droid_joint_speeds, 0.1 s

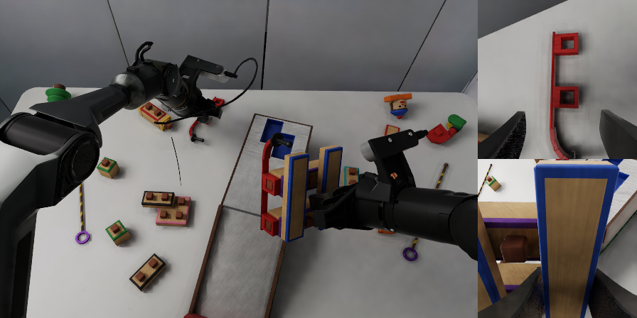R joints 32 59 -33 23 25 -6, 226 -123 204, 51 52 -69, 44 -84 -31, 31. L joints -19 133 -103 -5 35 6, 538 113 61, 46 -18 -87, -37 -93 0, 60. Camera -35 5 665, 58 1 -81, 1 -100 0

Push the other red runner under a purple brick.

[0.00, 0.00, 0.00, 0.00, 0.00, 0.00, 0.81, 0.01, 0.04, -0.03, -0.01, -0.01, 0.02, 0.37]
